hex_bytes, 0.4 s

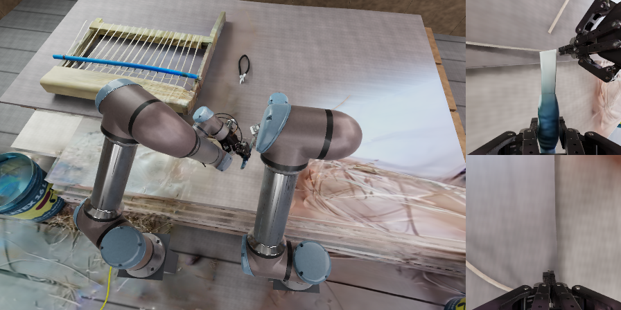R 187 1060 641, 0 100 0, -27 0 -96, 3. L 72 1036 551, 61 76 -20, 71 -64 -29, 31. Camera 1107, 1 88 47, 100 -1 0

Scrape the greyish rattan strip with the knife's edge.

8077FF7F9800800800FF591982D88A800800800FFF
